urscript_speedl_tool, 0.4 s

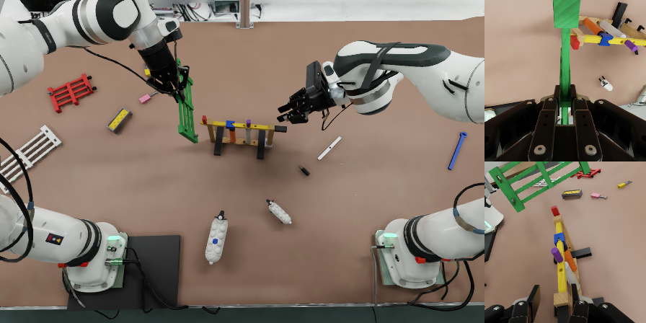R 127 832 468, -79 61 -6, 15 29 95, 40. L -190 750 479, 28 88 -37, 96 -27 10, 15. Camera 1055, 0 94 34, 100 0 0

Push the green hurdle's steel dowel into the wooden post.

speedl(in_tool([-0.089, -0.007, 0.047, -0.15, 0.04, -0.36]), a=5) # right
rq_move(139) # right
speedl(in_tool([0.220, -0.001, 0.142, 0.42, -0.15, 0.09]), a=5) # left
rq_move(255) # left
